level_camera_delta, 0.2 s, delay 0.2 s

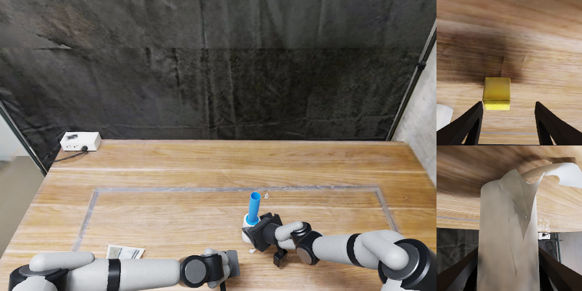R 104 840 502, -53 59 61, -76 0 -65, 49. L -2 859 385, -8 91 42, -99 -1 -16, 50. Camera 903, 0 70 71, 100 0 0

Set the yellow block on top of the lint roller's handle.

R500500500500500500488 L506515506501503499499
